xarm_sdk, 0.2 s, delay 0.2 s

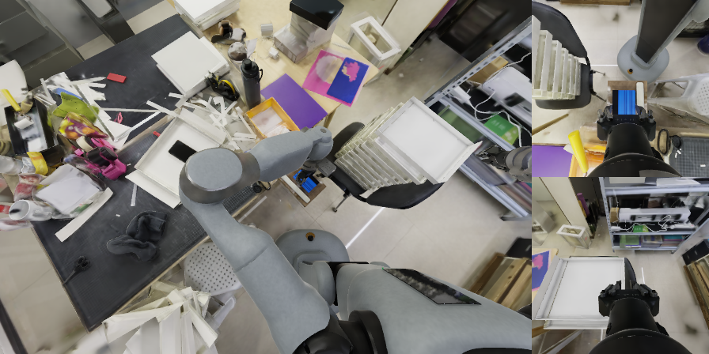R 449 -474 220, 36 -40 -85, -74 -67 0, 24. L 401 133 55, -13 -12 -98, -68 73 0, 70. Camera 200 311 872, 25 0 -97, 1 -100 0
right.set_servo_cartesian([448.5, -473.9, 220.2, 179.7, -32.3, -47.6])
right.set_gripper_position(203)
left.set_servo_cartesian([400.8, 132.8, 54.8, -179.9, -10.4, -137.0])
left.set_gripper_position(585)

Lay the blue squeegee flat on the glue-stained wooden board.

right.set_servo_cartesian([448.6, -474.0, 220.1, 179.7, -32.2, -47.6])
right.set_gripper_position(213)
left.set_servo_cartesian([404.3, 125.3, 42.3, -180.2, -10.1, -137.7])
left.set_gripper_position(247)
